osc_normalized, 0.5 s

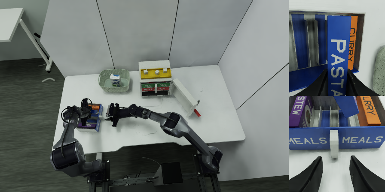R 309 262 51, 11 83 -55, 99 -13 1, 35. L 325 358 115, 44 -6 -90, 89 -11 44, 20. Camera -99 32 1038, 48 -1 -88, -7 -100 -2

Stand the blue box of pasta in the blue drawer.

[0.000, 0.000, 0.000, 0.000, -0.006, 0.002, 0.31, -0.007, -0.004, -0.217, 0.000, 0.000, 0.000, 1.00]
